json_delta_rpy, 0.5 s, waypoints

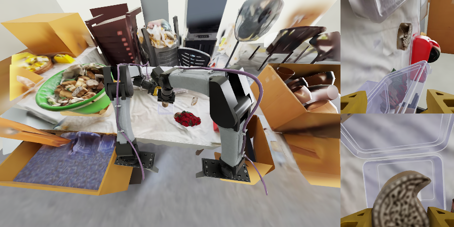R 340 105 115, 34 18 -92, 2 -98 -18, 41. L 448 154 108, 6 -90 -42, 2 -42 91, 48. Camera -77 4 569, 57 11 -81, 12 -99 -5

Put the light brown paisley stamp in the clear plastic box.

{"right": {"position": {"x": -0.5, "y": 24.2, "z": -10.9}, "rotation": {"roll": 0.3, "pitch": -1.2, "yaw": -1.8}, "grip": 0.33}, "left": {"position": {"x": -0.2, "y": 0.7, "z": 0.0}, "rotation": {"roll": 0.3, "pitch": -0.1, "yaw": -0.1}, "grip": 0.52}}
